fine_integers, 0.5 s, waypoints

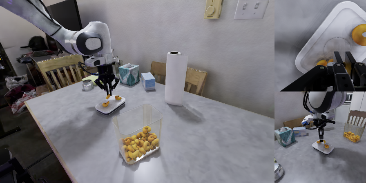R 646 137 88, -3 -3 -100, 69 -72 1, 12. Camera 289 -425 440, 63 61 -48, 68 -73 -5
64609,13742,8820,28939,11615,-575,1195

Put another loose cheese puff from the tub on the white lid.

66078,15333,6371,29207,11664,29,1131
